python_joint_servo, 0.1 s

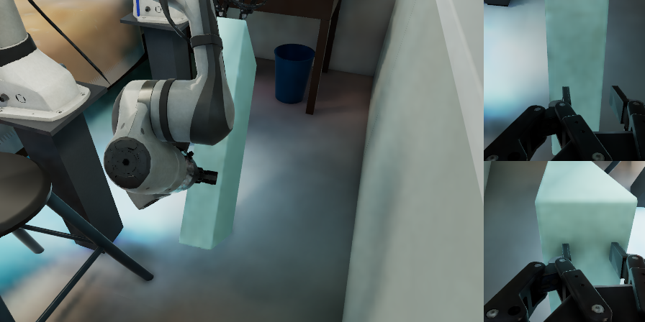R joints -108 -67 -90 -155 -106 89 -46, -380 -114 640, -7 55 -83, 99 11 -1, 44. L joints 24 -60 139 -118 84 101 8, -447 315 448, 7 -69 -72, -99 -10 0, 44. Camera -727 825 1011, 23 -70 -67, -95 -32 1
right.servo_j([-1.892, -1.171, -1.575, -2.707, -1.856, 1.550, -0.795])
right.gripper.move(0.044)
left.servo_j([0.415, -1.039, 2.429, -2.056, 1.461, 1.765, 0.136])
left.gripper.move(0.044)

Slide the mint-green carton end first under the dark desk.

right.servo_j([-1.854, -1.158, -1.607, -2.714, -1.853, 1.553, -0.750])
left.servo_j([0.341, -1.129, 2.447, -1.963, 1.463, 1.732, 0.121])
